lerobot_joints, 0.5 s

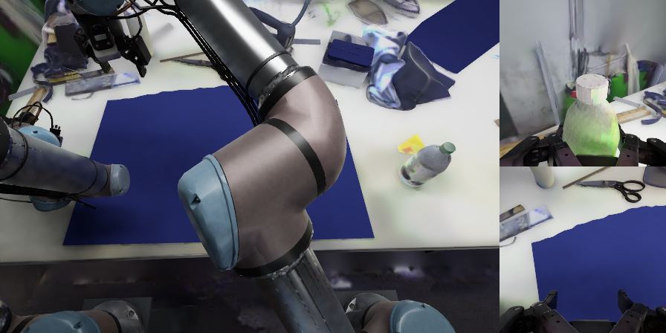R joints 126 -40 29 -79 -91 227, 576 278 258, 0 0 -100, -18 -98 0, 87. L joints 93 -58 133 -211 -42 145, 509 662 110, 45 76 -47, 86 -50 0, 67. Camera 69 -2 745, 45 -3 -89, -3 -100 2
{"right_j1.pos": 126.3, "right_j2.pos": -40.1, "right_j3.pos": 29.2, "right_j4.pos": -79.3, "right_j5.pos": -90.5, "right_j6.pos": 227.1, "right_grip.pos": 99, "left_j1.pos": 92.9, "left_j2.pos": -58.3, "left_j3.pos": 132.6, "left_j4.pos": -211.0, "left_j5.pos": -42.1, "left_j6.pos": 145.4, "left_grip.pos": 77}

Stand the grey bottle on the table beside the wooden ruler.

{"right_j1.pos": 126.3, "right_j2.pos": -40.1, "right_j3.pos": 29.2, "right_j4.pos": -79.3, "right_j5.pos": -90.5, "right_j6.pos": 227.1, "right_grip.pos": 100, "left_j1.pos": 92.9, "left_j2.pos": -54.7, "left_j3.pos": 132.4, "left_j4.pos": -214.4, "left_j5.pos": -42.1, "left_j6.pos": 145.4, "left_grip.pos": 61}
